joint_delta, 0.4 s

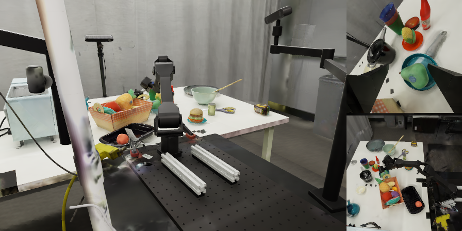R joints -25 152 127 -19 -9 32, 624 -254 93, 72 -15 -68, -59 -65 -48, 86. Camera -684 375 477, 82 -47 -33, -50 -87 -1

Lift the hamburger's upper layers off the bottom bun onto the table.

R490448516435492492499
